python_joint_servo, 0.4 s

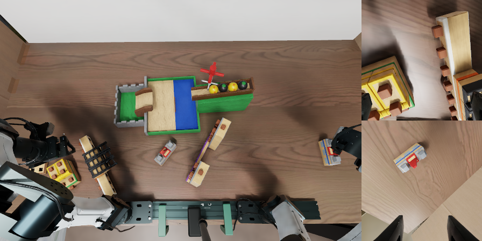R joints -48 63 79 -76 -1 -109, 160 -427 294, 33 -36 -87, 79 -41 46, 37. L joints 52 98 72 -67 8 36, 191 464 118, 7 -14 -99, 29 -94 16, 89. Camera 60 37 806, 34 2 -94, 0 -100 -2
right.servo_j([-0.832, 1.108, 1.379, -1.335, -0.009, -1.899])
right.gripper.move(0.037)
left.servo_j([0.904, 1.713, 1.251, -1.176, 0.137, 0.631])
left.gripper.move(0.089)

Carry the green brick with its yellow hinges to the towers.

left.servo_j([1.010, 1.644, 1.165, -1.104, 0.022, 0.494])
